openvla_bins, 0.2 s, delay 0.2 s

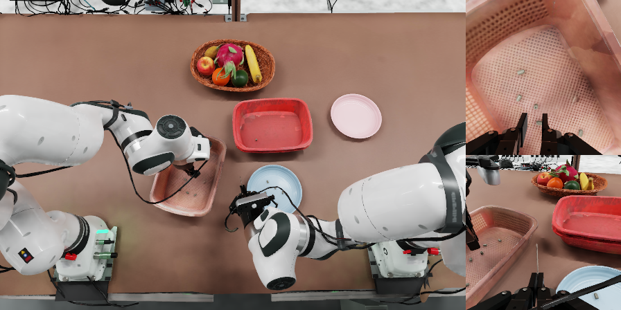R 34 114 953, -22 -54 81, 96 -26 9, 4. L -163 54 1038, -2 35 94, 72 65 -23, 22. Camera 1049, 0 -35 -94

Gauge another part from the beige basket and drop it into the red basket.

128 128 128 128 128 128 0 127 130 132 128 128 128 60
